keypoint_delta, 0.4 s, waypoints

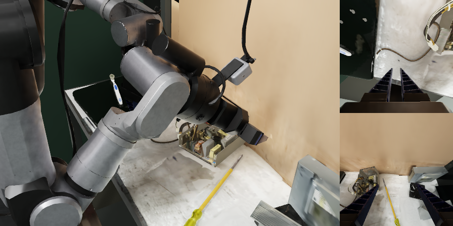R 162 490 660, 68 57 46, 56 0 -83, 103. L -88 660 904, 0 100 0, 75 0 -66, 24. Camera 716, 0 57 82, 100 0 0

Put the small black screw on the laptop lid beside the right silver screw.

L504501491496501503505500500
